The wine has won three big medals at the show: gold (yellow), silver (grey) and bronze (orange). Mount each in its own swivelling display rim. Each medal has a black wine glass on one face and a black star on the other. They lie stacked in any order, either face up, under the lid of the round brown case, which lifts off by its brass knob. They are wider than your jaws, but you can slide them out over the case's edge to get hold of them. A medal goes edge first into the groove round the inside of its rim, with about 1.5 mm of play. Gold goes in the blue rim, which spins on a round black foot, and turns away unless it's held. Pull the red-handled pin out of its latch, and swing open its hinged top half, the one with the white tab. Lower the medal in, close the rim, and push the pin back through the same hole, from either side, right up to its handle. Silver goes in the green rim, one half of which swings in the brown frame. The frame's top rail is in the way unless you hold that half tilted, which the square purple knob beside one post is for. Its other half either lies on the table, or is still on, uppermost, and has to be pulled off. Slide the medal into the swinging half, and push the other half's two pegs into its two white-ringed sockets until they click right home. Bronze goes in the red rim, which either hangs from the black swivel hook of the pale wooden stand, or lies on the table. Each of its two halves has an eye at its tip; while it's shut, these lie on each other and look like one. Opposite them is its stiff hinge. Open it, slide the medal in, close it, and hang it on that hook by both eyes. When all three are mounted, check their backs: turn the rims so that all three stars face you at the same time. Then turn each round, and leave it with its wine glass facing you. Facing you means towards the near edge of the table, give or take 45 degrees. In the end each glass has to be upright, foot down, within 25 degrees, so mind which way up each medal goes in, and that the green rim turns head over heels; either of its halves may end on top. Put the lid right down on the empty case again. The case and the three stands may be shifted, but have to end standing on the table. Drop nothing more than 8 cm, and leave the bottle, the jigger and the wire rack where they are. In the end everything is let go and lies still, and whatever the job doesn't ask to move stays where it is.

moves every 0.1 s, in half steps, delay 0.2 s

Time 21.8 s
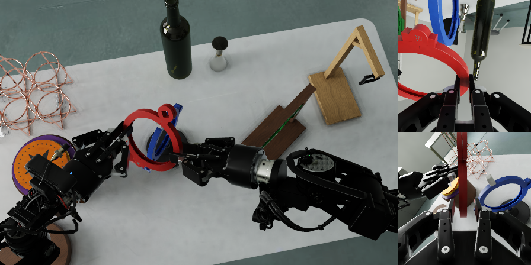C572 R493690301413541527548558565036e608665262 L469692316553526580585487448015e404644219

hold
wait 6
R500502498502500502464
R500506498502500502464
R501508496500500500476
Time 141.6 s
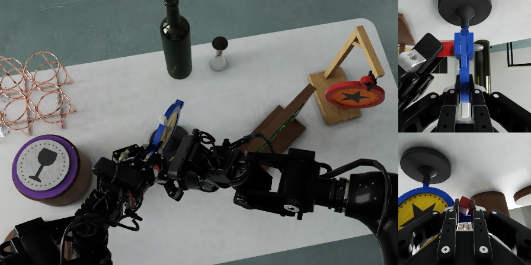C572 R484726302438575522460494409020e581658273 L482714314536552578591500459014e416646237

R500500500 L507502497
L507500497
L507500497
L505502497
R500500500500500500516 L505502497
R500500500500500500516 L507500497
R500500500500500500514 L507502497
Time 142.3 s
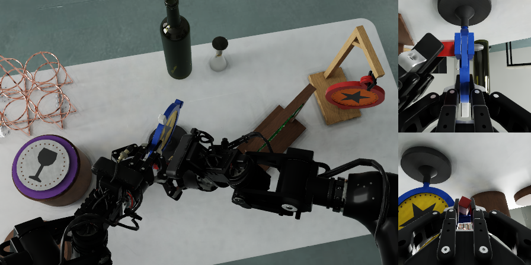C572 R483726302438575522460494409021e580658273 L482714315535552578591500459014e416646237

L507502497
L505502497
L505500497
L507500497
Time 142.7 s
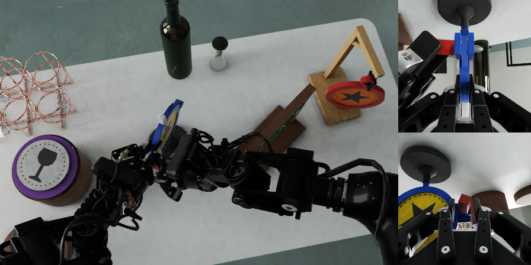C572 R483726302438575522460494409035e581658273 L482714315535552578591500459014e416646237

R517480494 L507502497
R534460489 L505502497
R550460479493510505500 L505502497
R559472470487520508500 L507502497
R542492478491514505500 L507502497
R538504475489516508500 L502500498498508500490
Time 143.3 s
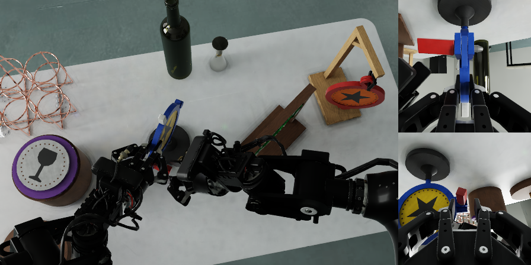C572 R489719298437574522456490411035e589656273 L482714315535552578591500459014e415645237

R544506464482524513500 L500500498498518500490
R557512460476530515500 L494498501500528500490
R558512464476530515500 L487498504500532502490
R559512472478530515500 L476498511502532502490
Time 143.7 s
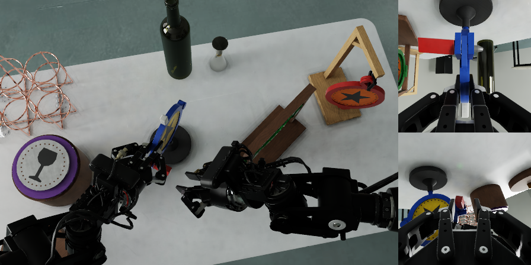C572 R497718292434572524446477419035e600660268 L483714314543552574587499450014e415644237

R558510476478530515500 L473498516502530502490
R538508488487518508500 L480498513502516502490
R535506493489516506500e533492483 L486498510502516502490
R537500495486520510500e535488481 L493498505500522502490
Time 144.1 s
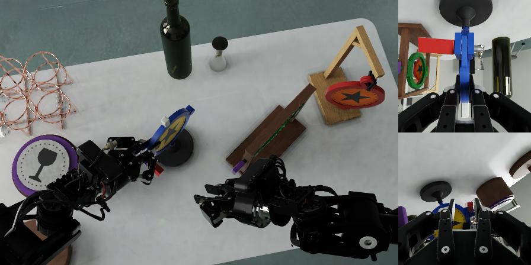C572 R507720286432568526435459436035e611664260 L481714315559552562573499432014e414642236

R541506494487520508500 L493500507500520502490
R525506498491512503500 L495498507502510502490
R518502499493508503500 L495498507502506500490
R520498503493510505500 L495498505502506500490
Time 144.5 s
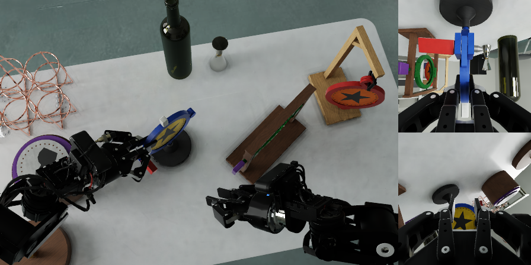C572 R513720285431566529431451447035e617663256 L479714316566552554564499423014e415642237

R522500503493510505500 L497500506
R518500503495508503500 L497500506502504502490
R518500501495508503500 L495498505502506502490
R518500501493510505500 L495498505
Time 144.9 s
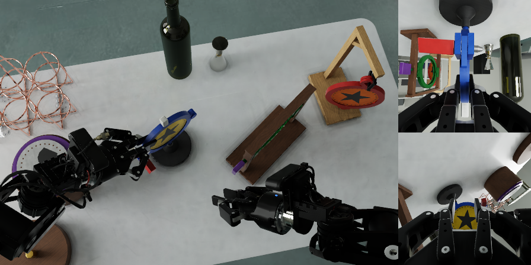C572 R517719285430565530430446454035e620663254 L479714316568552552561499421014e415642238

R518500501493510503500e513486496 L495500505502504500490
R512500502498506502500e508486501 L497500504
R504500503 L497500504
hold
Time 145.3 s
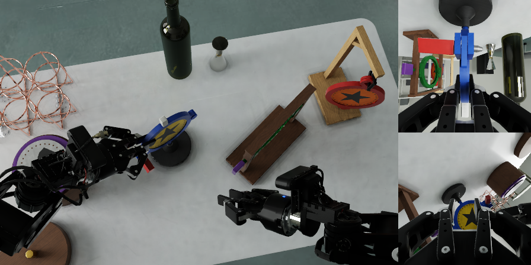C572 R519719285430564532429442460035e623661252 L479714316570552550558499419014e416642238

hold
hold
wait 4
R523494511493510503500 L497500504500500502540
R543488523487520508500 L497500504500500502540
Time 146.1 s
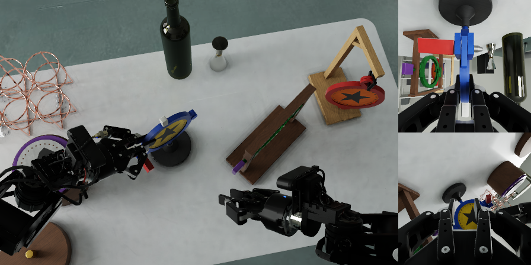C572 R520719285430564532429442460035e623660252 L479714316570552550558499419014e416643238

R560486533484528510500 L483482489502500500532
R564490534482530510500 L467466477502500500513
R564490534482530510500 L469460461497494491500
R566488534484530510500 L488460448492488483500
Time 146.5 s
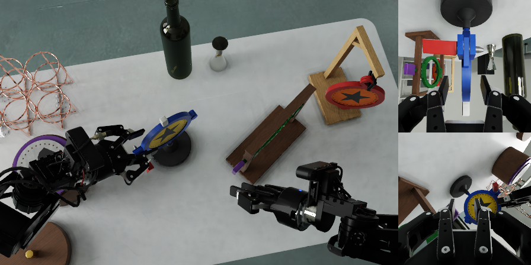C572 R527717290431563536428435476035e628657248 L477713314570552549558499418052e414641237

R562490532486528510500 L520476446489484476500
R558492529487526508500 L543490454490484474500
R543494521489520506500 L544498464493488479500
R543492523491520507500 L547504471493488481500
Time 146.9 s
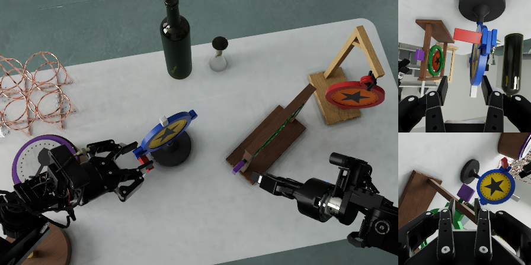C572 R539714296434562542431427498035e633652243 L478708305572546552564487424054e409638229

R547492525488522510500 L557508472491484476500
R543494523491520509500 L557510472491488478500
R545494521491520509500 L558516474491488478500
R549490524488522510500 L563516481491484476500
